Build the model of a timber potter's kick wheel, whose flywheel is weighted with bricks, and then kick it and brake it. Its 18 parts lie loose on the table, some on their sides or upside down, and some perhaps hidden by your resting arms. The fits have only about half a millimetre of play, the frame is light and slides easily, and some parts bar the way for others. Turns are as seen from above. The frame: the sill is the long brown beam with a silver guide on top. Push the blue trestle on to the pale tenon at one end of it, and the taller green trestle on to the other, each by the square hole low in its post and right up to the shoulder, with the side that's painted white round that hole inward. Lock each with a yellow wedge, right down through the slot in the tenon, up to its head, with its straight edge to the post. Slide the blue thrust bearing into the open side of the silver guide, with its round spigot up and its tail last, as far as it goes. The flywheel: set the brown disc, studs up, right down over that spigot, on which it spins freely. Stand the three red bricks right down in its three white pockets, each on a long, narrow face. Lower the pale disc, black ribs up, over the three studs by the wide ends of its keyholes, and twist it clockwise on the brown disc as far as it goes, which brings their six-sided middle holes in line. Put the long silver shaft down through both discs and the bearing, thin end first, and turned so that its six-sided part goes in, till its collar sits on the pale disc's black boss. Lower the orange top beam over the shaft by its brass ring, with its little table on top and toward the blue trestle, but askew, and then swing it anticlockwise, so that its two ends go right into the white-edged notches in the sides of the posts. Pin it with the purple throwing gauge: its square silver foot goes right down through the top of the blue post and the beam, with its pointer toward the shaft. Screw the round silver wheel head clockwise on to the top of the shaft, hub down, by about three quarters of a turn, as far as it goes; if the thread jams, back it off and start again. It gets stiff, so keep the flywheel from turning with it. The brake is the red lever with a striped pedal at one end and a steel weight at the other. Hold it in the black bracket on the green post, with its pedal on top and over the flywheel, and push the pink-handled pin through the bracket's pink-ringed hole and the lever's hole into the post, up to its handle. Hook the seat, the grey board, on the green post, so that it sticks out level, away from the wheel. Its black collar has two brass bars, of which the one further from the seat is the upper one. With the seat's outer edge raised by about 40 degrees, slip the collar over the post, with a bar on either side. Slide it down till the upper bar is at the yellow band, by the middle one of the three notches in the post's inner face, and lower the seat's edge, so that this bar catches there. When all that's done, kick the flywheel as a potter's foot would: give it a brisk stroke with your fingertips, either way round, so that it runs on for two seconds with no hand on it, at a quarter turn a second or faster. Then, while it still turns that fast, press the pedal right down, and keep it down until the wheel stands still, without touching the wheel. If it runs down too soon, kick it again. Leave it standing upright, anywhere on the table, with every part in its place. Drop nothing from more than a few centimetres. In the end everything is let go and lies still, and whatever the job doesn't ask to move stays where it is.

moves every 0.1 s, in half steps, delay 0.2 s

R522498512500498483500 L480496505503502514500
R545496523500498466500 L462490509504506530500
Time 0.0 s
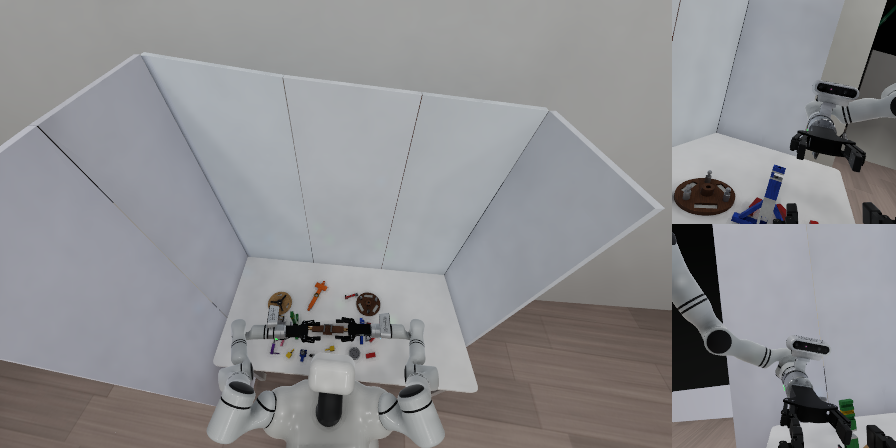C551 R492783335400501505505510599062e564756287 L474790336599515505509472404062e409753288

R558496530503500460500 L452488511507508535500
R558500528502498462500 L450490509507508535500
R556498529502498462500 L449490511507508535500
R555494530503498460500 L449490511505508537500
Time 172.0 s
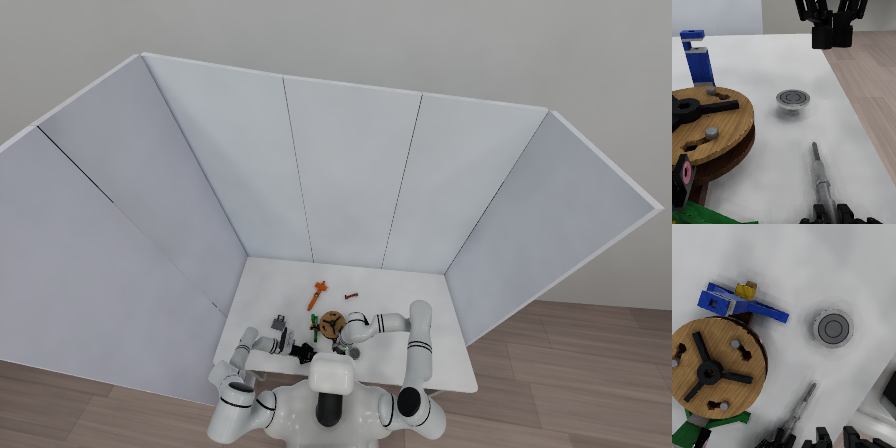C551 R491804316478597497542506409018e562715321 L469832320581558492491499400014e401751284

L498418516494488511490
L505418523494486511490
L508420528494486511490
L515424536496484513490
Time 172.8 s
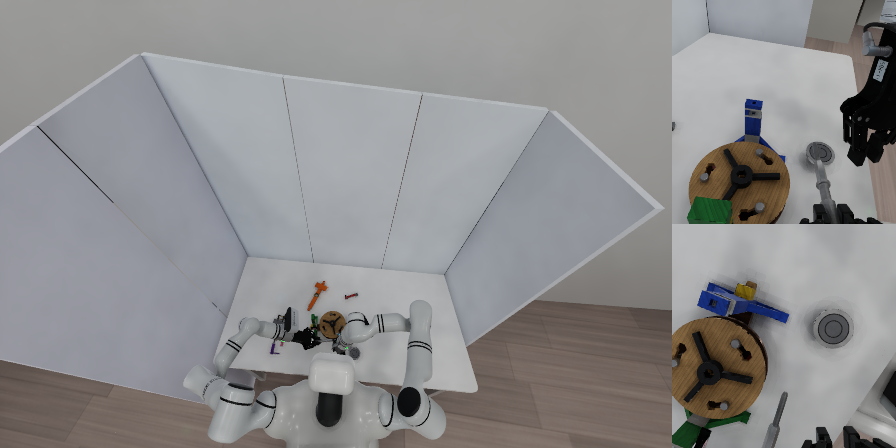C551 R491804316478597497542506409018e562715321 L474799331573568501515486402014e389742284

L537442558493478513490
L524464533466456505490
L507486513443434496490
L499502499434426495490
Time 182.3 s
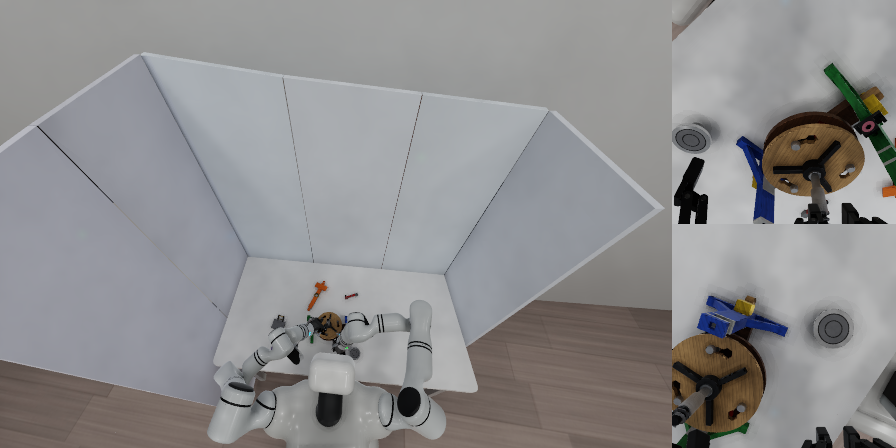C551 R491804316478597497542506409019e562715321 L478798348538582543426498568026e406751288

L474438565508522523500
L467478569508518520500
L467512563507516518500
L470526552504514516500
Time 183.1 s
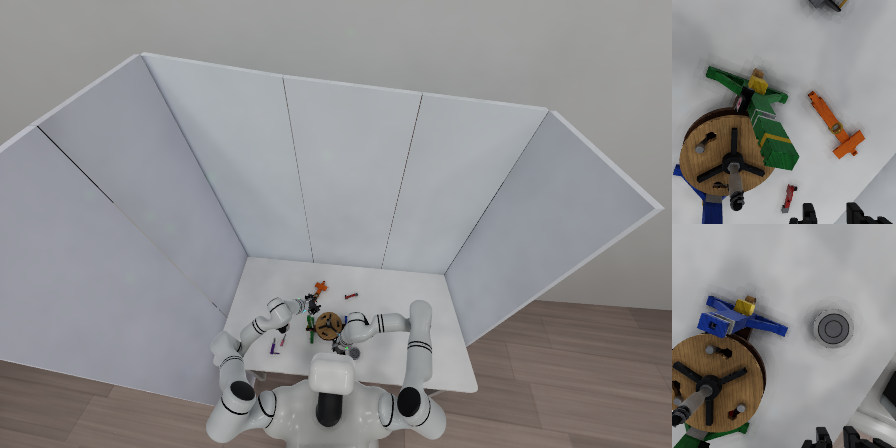C551 R491804316478597497542506409019e562715321 L470789367530585543472465589033e402736306

L494496506531582543500
L494498506531582543500
L496496504531584543500
L499496504529584541500
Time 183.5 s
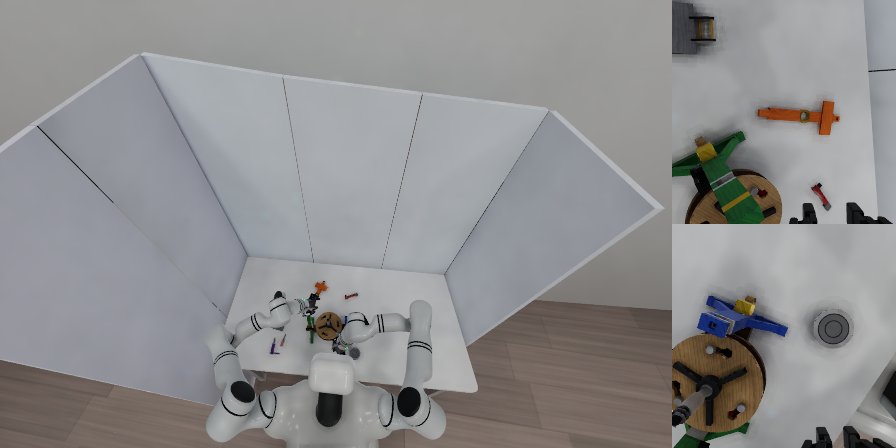C551 R491804316478597497542506409019e562715321 L470789367529585543535448578033e398727310

L497496506531582543500
L499496504531582543500
L497496503531584543500
L497496503531584543500
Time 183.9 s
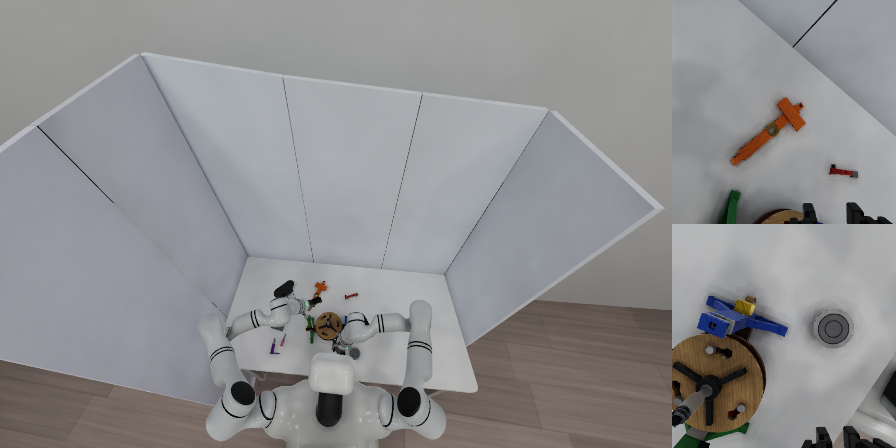C551 R491804316478597497542506409019e562715321 L470789367530585543590460517033e396717314

L490520521518550530500
L483540539507520516500
L477552542503512511500
L481556535501510510500
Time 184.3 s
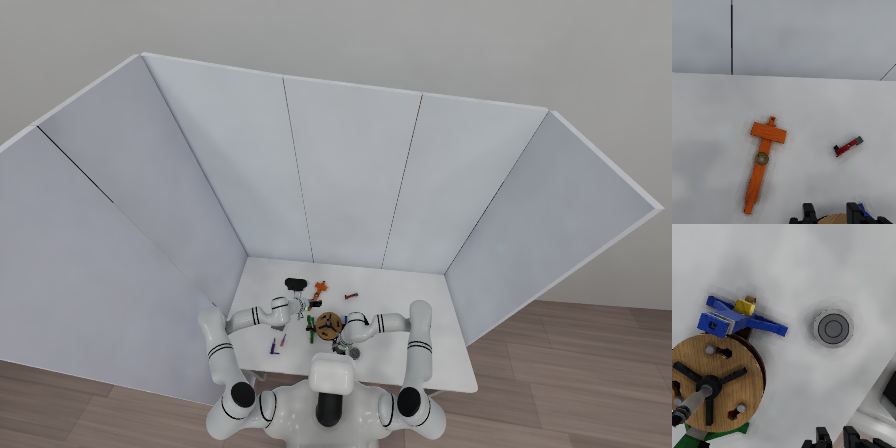C551 R491804316478597497542506409019e562715321 L468793371527586544595483474033e397712316

L484558532501510510500
L488558531503510509500
L490560530503508509500
L488562525501510510500
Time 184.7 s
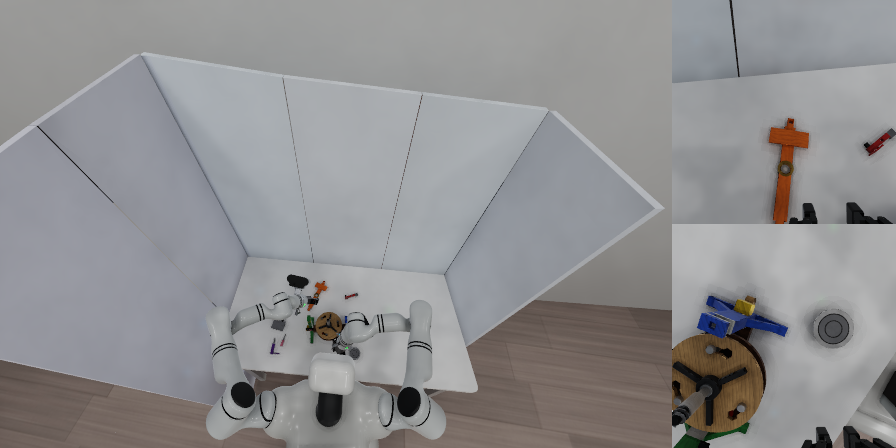C551 R491804316478597497542506409019e562715321 L463805379524587543594490466033e400716317

L491556523501510507500
L497536514
L500530511500504503500
L500532511501504504500
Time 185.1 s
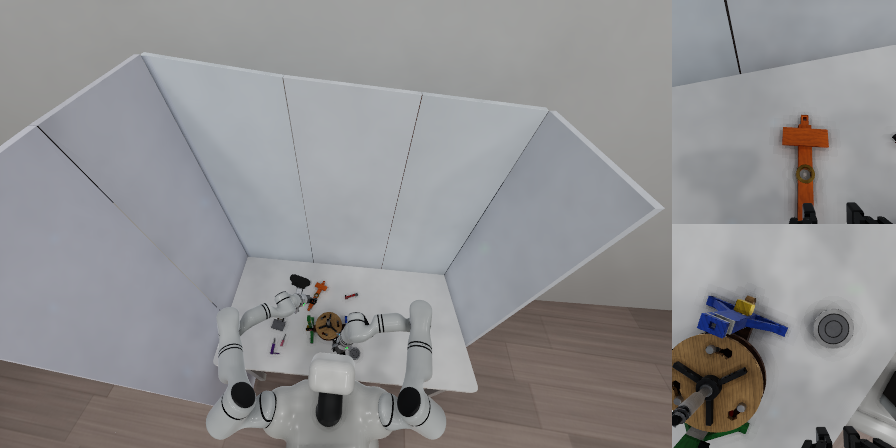C551 R491804316478597497542506409019e562715321 L461815384522588543592496461033e405721318

L501530510500502503500
L503524509
L501518507499502501500
L501516504
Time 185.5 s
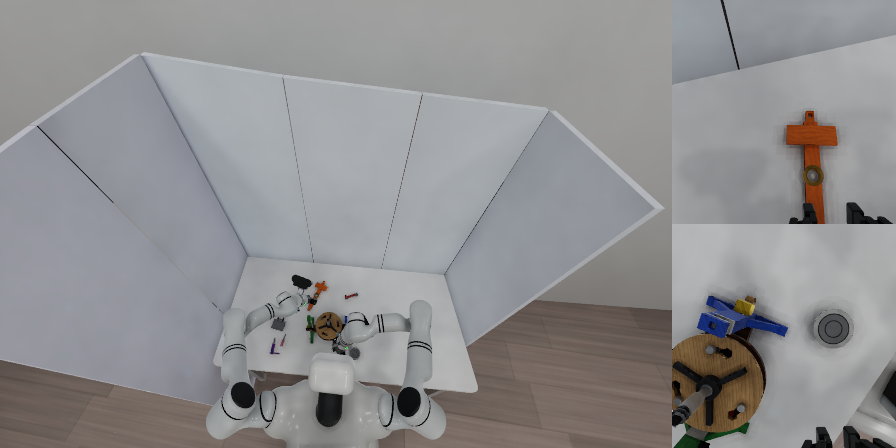C551 R491804316478597497542506409019e562715321 L460821386521588543591498459033e409724318

L501512504501502501500
L501512504
L500514506
L499514504500502503500
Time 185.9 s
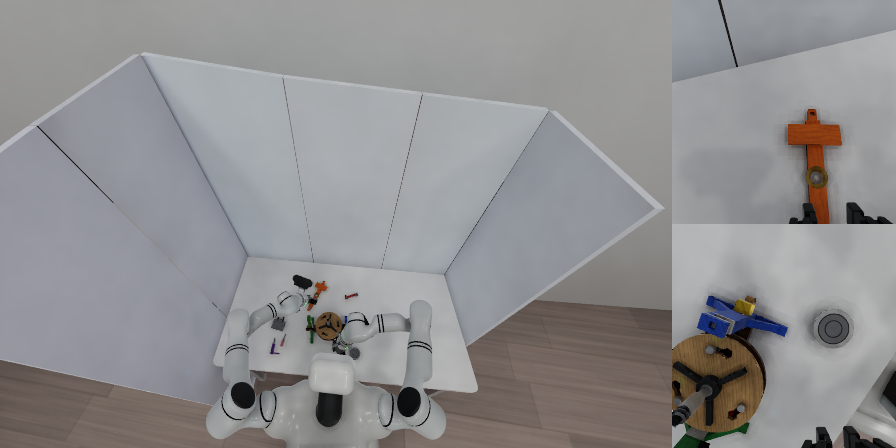C551 R491804316478597497542506409019e562715321 L460824387521588542591499458033e411725318

L501508501
L503502500
hold
hold
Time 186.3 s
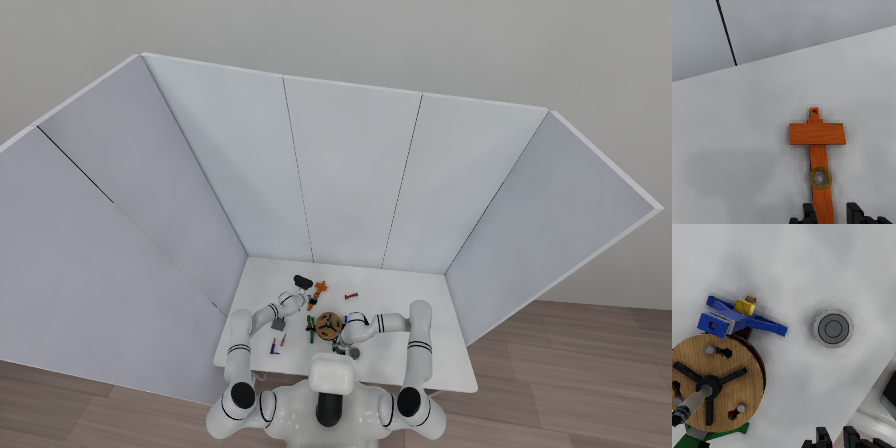C551 R491804316478597497542506409019e562715321 L460826388520588542590500457033e413726318

L504516507
L507526513
L513528510
L514522509
L508512503
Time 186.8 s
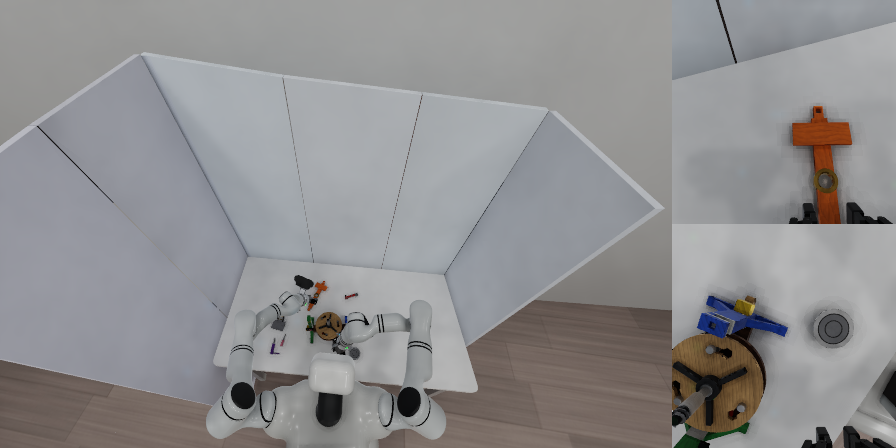C551 R491804316478597497542506409019e562715321 L461830390520588543590501456033e417728318

L507510502
L506510506
L507512504
L507512504
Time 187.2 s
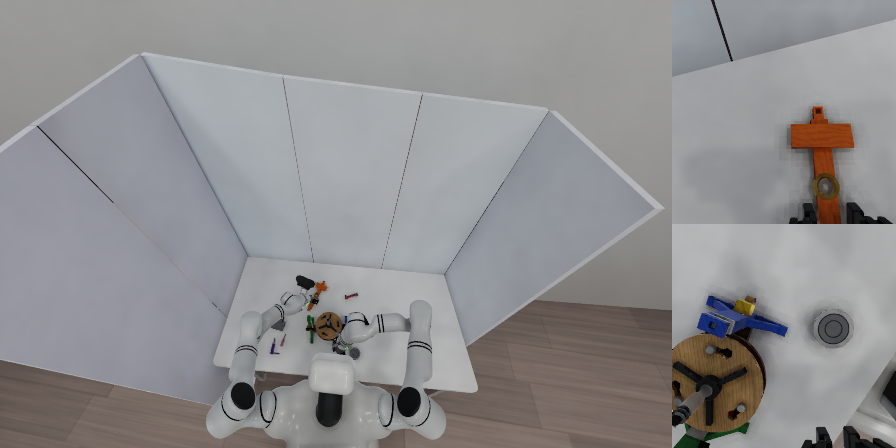C551 R491804316478597497542506409019e562715321 L462832391520588542590501456033e421731317

L504512504
L506508503
L504506501500500497491
L504504501499500499491
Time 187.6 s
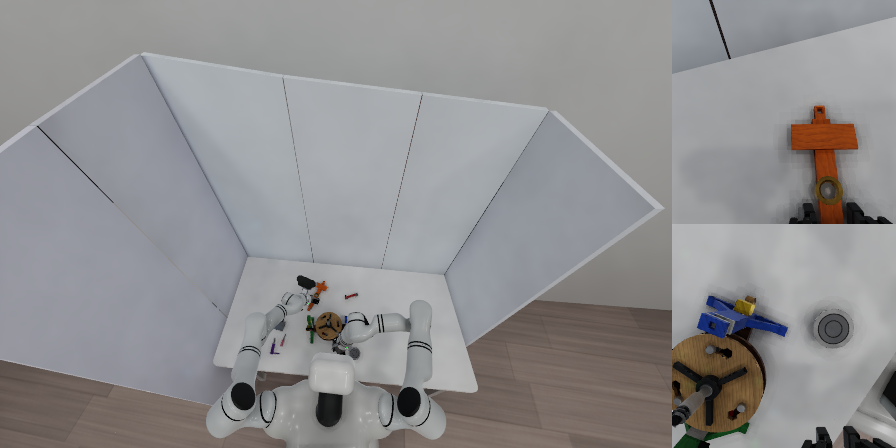C551 R491804316478597497542506409019e562715321 L462834392520588542590501457033e424732317

L500502500500498500470
L504500499500500500475
L503500500500502500482
L496500501500500500481
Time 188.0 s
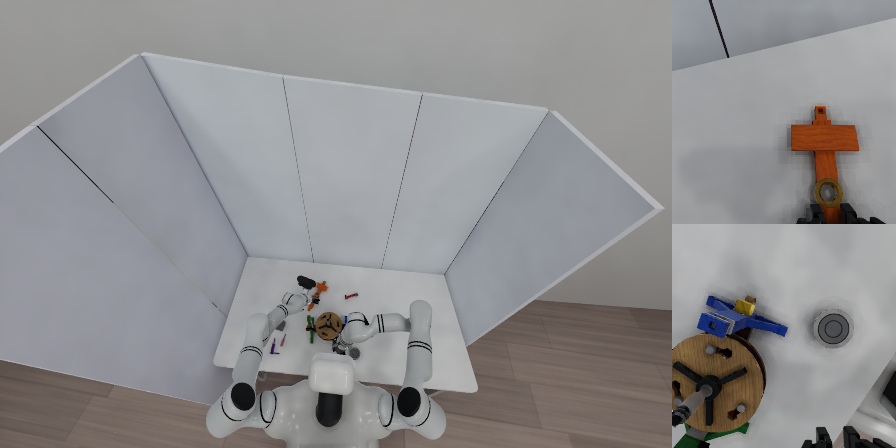C551 R491804316478597497542506409019e562715321 L463835392521588542590500456020e426733317

L501500499500500500481
hold
hold
hold
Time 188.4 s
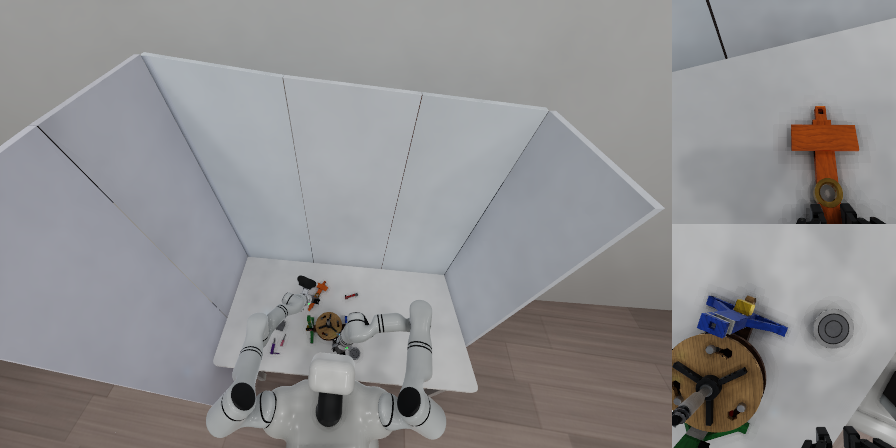C551 R491804316478597497542506409019e563716320 L463835392521588542590500457020e424732317

hold
R497498500501498510500 L501470499500502500490
R496496499503496523500 L501440499500504500490
R501496501503498517500 L494446506
R500504503503500517500 L493448498499514504490
R490508498504496524500 L503438486496524507490
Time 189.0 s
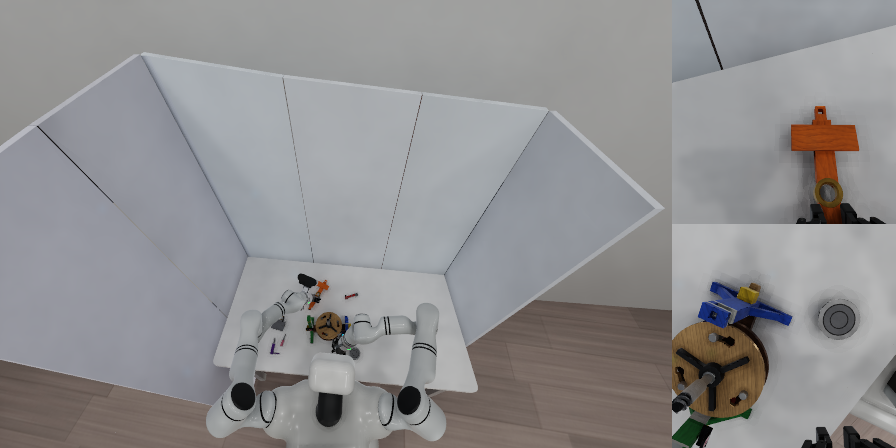C551 R491804315469595497543511410019e569718317 L464827392521588542589500455020e419727319

R499510499503500517500 L504446496499518504490
R496516499504500518500 L506450489497522503490
R487524498505496526500 L510442476496530504490
R497520497501498516500 L514436475496532504490
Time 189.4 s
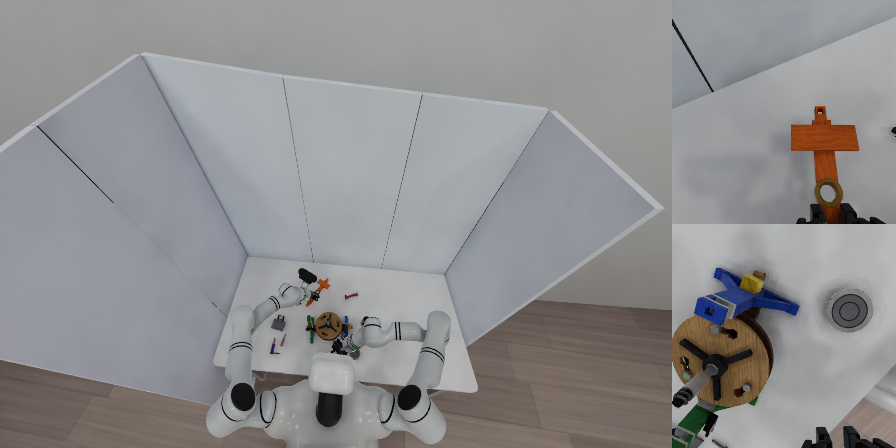C551 R488805315454589499544522413019e577722311 L465817388525590535580502440020e414720321

R503506500 L513442470496534504490
L513448465496534501490
L515450463496534501490
L515454461496534501490
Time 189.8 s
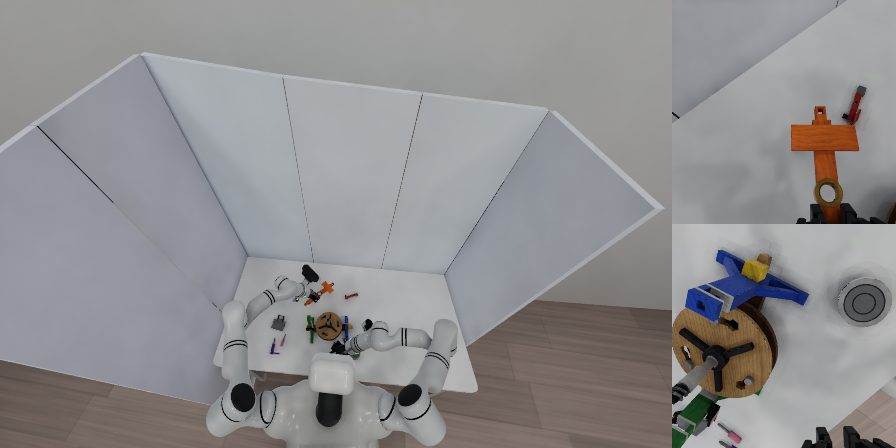C551 R487808314448586499543525413019e582725307 L468805381530592525561501421020e410714322

L517458461497534500490
L516464459499534499490
L516468456499534499490
L516474456499534499490
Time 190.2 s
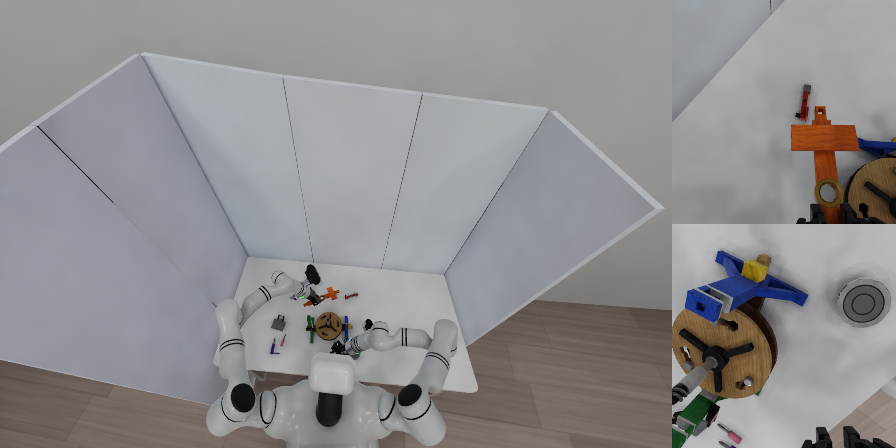C551 R488808314448586499543525413019e582725307 L472797373535593515538500408020e408710322

L515478458497534497490
L515482458499534496490
L513484459500532494490
L512490461499534493490
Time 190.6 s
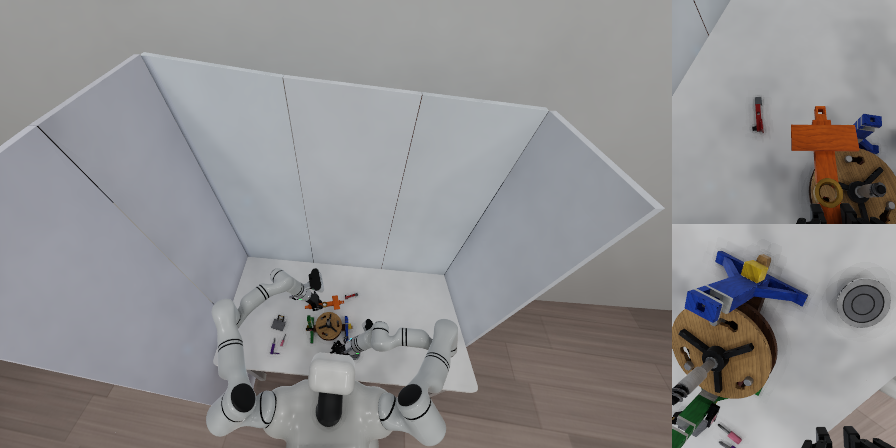C551 R488808314448586499543525413019e582725307 L475792363539592504512499401020e407709322

L510496465499534493490
L510502468499532493490
L510504468499532493490
L507504482499518496490
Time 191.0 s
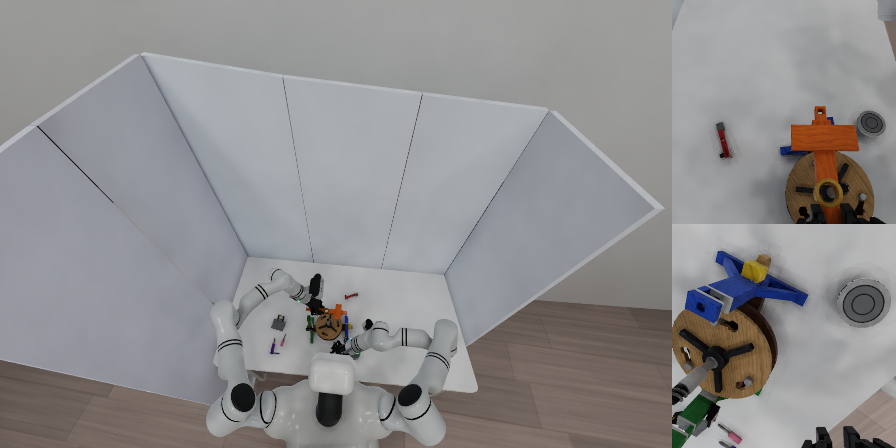C551 R488808314448586499543525413019e582725307 L477791356543590494486500401020e407710321

L504510490497506497490
L503514494500504497490
L503516492500504497490
L503514494500506497490
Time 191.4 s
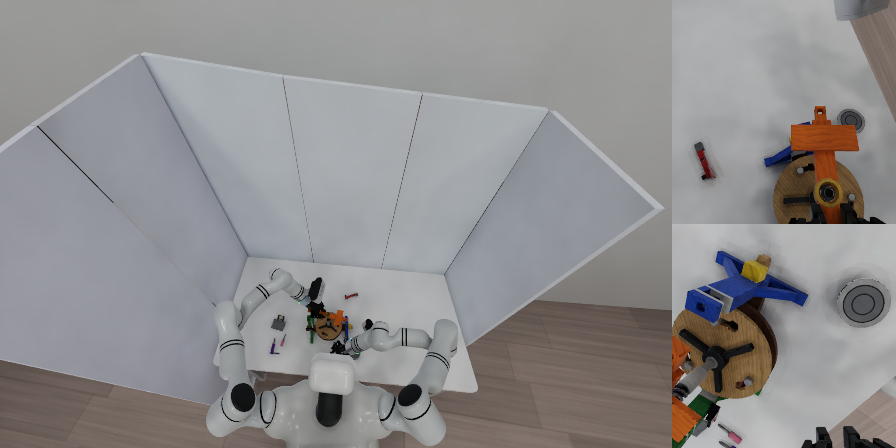C551 R488808314448586499543525413019e582725307 L478793353544589489477500403020e408713321

L503514494
L503514494499504499490
L502512493
L501508496
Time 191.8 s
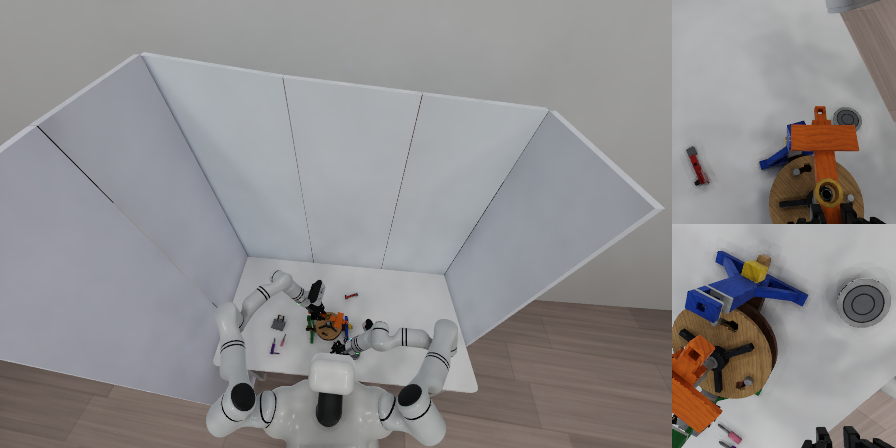C551 R488808314448586499543525413019e582725307 L478795353545588488473501404020e408714321

L500504497
hold
hold
hold
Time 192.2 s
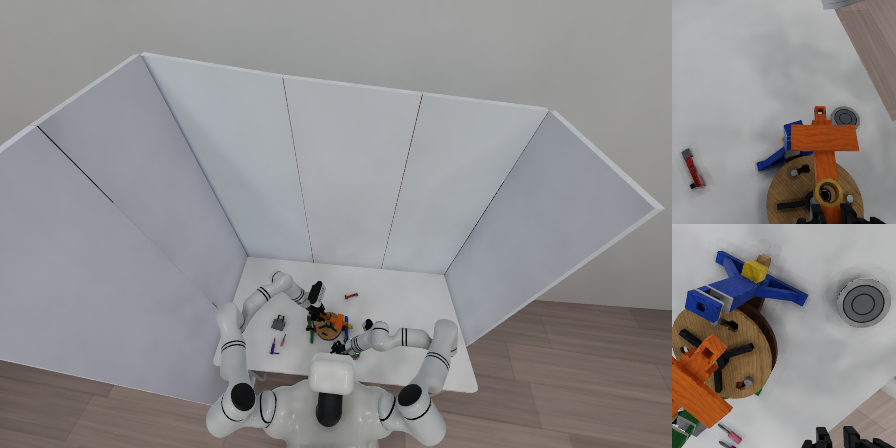C551 R488808314448586499543525413019e582725307 L478796352545588487472500404020e409716321

hold
L500510500
L501520499499496501490
L501518499
L501514499
L500514500
L499516499
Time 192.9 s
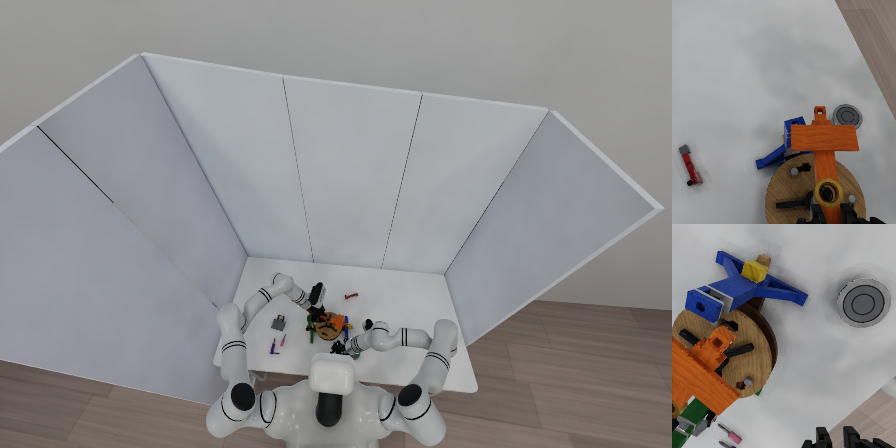C551 R488808314448586499543525413019e582725307 L479799352545588488474500404020e409717320

L500510500
L500510500
L500512500
L500512500
